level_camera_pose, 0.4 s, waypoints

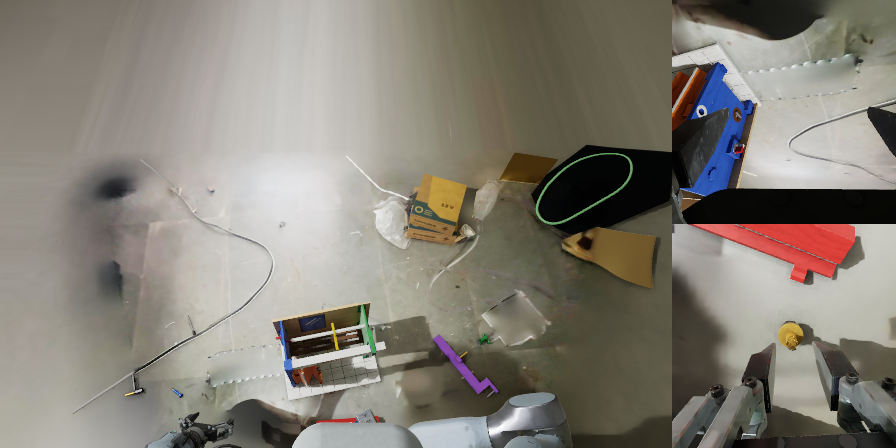R 93 1502 100, 2 100 1, 90 -2 45, 30. L -345 1351 178, 15 85 50, -99 11 12, 100. Camera 1564, -1 87 50, 100 2 0
R523876275502600501590498545030 L414838295515585550401511512100

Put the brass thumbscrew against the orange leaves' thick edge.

R524880275502600501589498545030 L414838295515585550401511512101
